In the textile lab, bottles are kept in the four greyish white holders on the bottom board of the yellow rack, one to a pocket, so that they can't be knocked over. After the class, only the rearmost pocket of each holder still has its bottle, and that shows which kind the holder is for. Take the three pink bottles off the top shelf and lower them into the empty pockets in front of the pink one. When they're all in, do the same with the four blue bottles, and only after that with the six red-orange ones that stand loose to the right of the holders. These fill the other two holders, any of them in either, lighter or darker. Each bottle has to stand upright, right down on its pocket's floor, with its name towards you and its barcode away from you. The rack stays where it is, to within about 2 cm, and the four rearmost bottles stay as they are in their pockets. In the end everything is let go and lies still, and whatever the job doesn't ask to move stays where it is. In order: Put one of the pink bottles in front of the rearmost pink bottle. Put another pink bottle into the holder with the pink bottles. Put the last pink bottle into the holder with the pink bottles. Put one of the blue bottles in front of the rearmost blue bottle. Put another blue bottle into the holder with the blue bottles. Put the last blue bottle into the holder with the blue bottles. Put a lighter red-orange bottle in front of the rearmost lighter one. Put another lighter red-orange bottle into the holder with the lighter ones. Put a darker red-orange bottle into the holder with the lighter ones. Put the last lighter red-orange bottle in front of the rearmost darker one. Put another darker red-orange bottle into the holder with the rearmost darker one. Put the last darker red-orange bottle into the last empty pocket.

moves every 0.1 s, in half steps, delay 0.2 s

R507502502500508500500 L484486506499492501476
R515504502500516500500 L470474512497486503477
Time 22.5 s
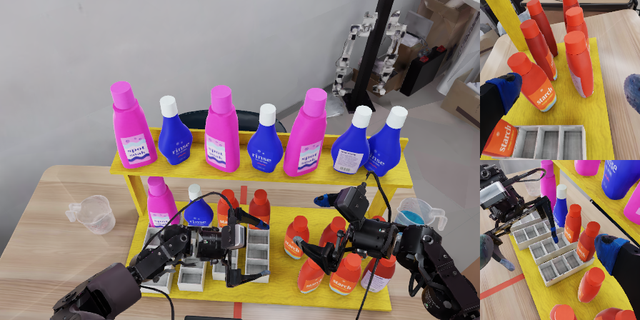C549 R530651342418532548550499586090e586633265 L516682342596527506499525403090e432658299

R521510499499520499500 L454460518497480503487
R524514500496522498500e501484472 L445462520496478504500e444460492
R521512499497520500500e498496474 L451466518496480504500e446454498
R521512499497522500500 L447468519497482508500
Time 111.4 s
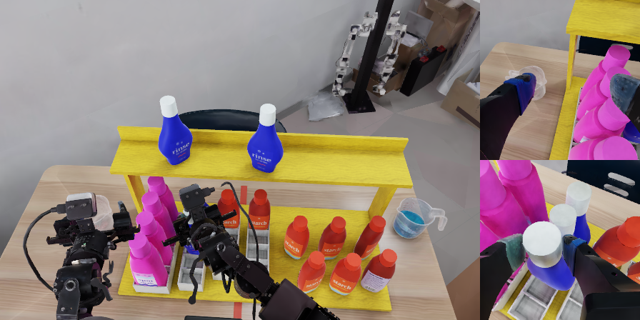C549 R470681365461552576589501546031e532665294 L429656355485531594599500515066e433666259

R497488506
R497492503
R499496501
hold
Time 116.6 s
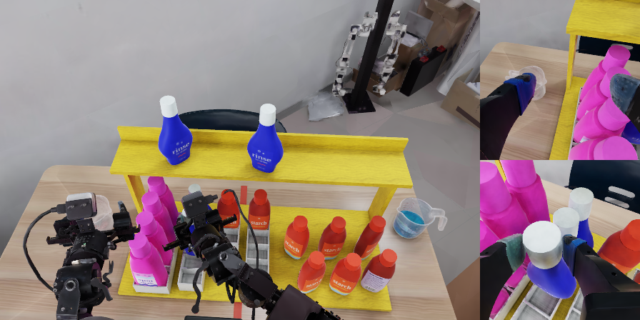C549 R470680364457542580589503546031e535666293 L429656355485531594599500515066e433666259

R500494503
R500494503
R499494501
R499496501
R499496501
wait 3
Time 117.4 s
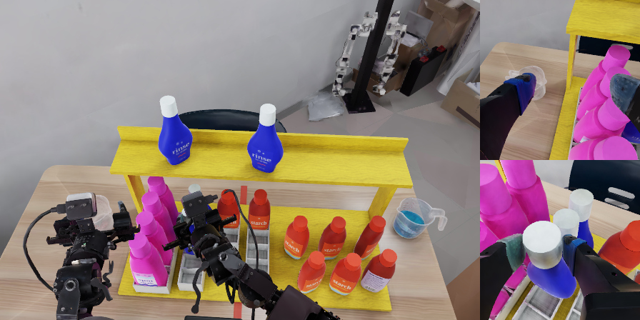C549 R469680364457541580589503546031e535666293 L429656355485531594599500515066e433666259

R500488500
R500478500
R498480507504500502490
R498486513510502502490
R500494511507502502490
hold
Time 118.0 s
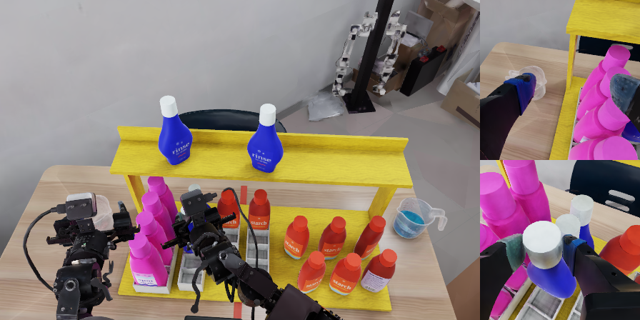C549 R469678365457540581589503546031e535666293 L429656355485531594599500515066e433666259

hold
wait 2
R500504500
R500506500499500499490
R499522499
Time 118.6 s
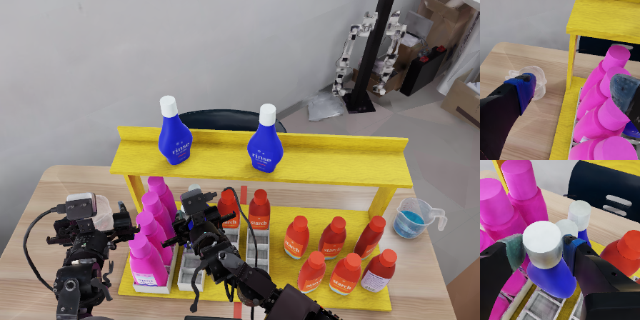C549 R469677366457538582589502546031e535666293 L429656355485531594599500515066e433666259

R499532499
R499536496
R499532496
R499520496
